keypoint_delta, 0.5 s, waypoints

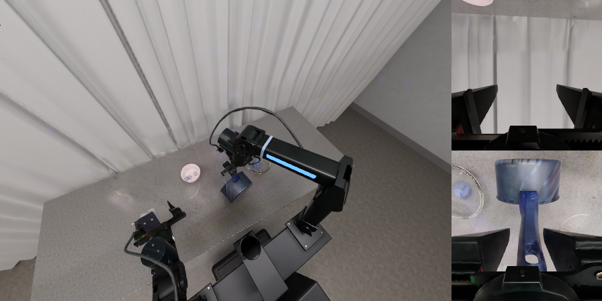R 44 597 275, -9 99 10, -77 0 -64, 44. L -251 578 96, -49 34 80, -85 0 -52, 85. Camera 884, 0 85 52, 100 0 0

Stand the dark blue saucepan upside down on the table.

R533536457428448595420448590 L500500500500500500500500500
